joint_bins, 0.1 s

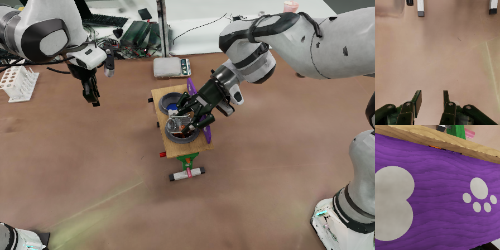R joints 114 21 -80 -131 90 95 47, 264 -18 263, -48 77 -43, -85 -53 0, 51. L joints -16 -13 -19 -132 -2 119 48, 391 251 282, 0 2 -100, -99 -14 -1, 36. Camera -202 3 857, 62 -6 -79, -10 -99 0

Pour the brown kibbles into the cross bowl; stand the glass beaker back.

128 128 128 128 128 128 128 32 128 128 128 128 128 128 128 104
